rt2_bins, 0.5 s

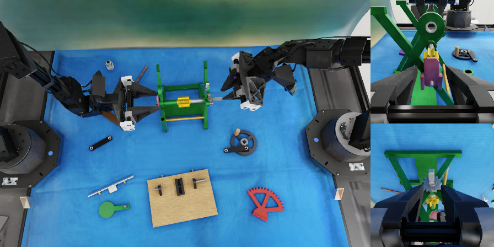R 130 -129 123, -3 49 -87, -100 -6 0, 23. L 120 78 107, 4 -100 5, -100 -4 0, 38. Camera -207 3 771, 36 -1 -93, -3 -100 0

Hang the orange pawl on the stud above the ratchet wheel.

0 128 127 130 128 128 128 165 128 128 128 128 128 128 108
